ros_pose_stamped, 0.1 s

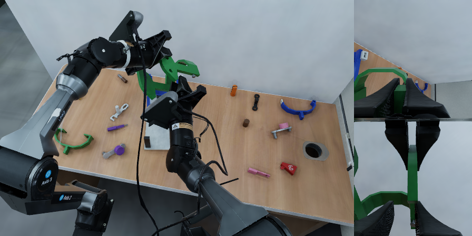R 297 -29 274, 97 25 5, 12 -64 76, 26. L 356 18 316, 70 -50 -51, 11 -62 77, 10. Camera -178 -117 807, 56 11 -82, 20 -98 1
right_pose: {position: {x: 0.2969, y: -0.0290, z: 0.2741}, orientation: {x: 0.585, y: 0.362, z: 0.692, w: 0.219}}
right_gripper: {position: 0.0263}
left_pose: {position: {x: 0.3556, y: 0.0176, z: 0.3159}, orientation: {x: 0.841, y: 0.213, z: 0.322, w: 0.379}}
left_gripper: {position: 0.0099}

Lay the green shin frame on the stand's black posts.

right_pose: {position: {x: 0.2962, y: -0.0343, z: 0.2722}, orientation: {x: 0.589, y: 0.360, z: 0.690, w: 0.217}}
right_gripper: {position: 0.0265}
left_pose: {position: {x: 0.3555, y: 0.0188, z: 0.3140}, orientation: {x: 0.843, y: 0.214, z: 0.318, w: 0.378}}
left_gripper: {position: 0.0000}
